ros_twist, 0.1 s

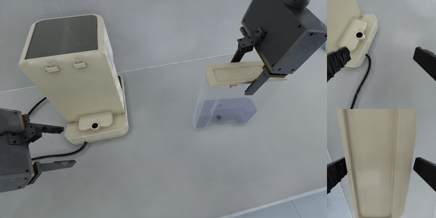R 612 -254 229, -1 15 -99, 100 10 0, 96. L 467 187 131, 32 -53 -79, -85 -53 0, 96. Camera 298 -60 545, 56 0 -83, 0 -100 0

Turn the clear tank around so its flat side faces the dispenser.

right_twist: {linear: {x: 0.001, y: 0.003, z: -0.016}, angular: {x: -0.09, y: -0.03, z: 0.00}}
right_gripper: {position: 0.096}
left_twist: {linear: {x: 0.000, y: 0.000, z: 0.000}, angular: {x: 0.00, y: 0.00, z: 0.00}}
left_gripper: {position: 0.096}
